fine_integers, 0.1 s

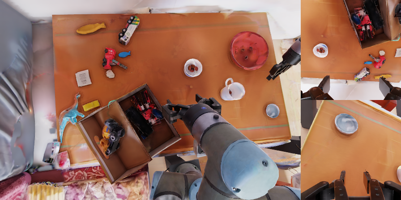R 433 -159 85, -48 26 -84, -8 94 34, 36. L 374 446 430, 48 0 -88, 2 100 1, 88. Camera 335 601 964, 10 -11 -99, -19 -98 9
43275,-15913,8529,2210,-26161,-4252,3579,37448,44577,43038,252,26394,134,8759

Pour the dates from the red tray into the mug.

55436,-20941,8365,-726,-26405,-8014,3632,37448,44577,43037,252,26394,134,8760
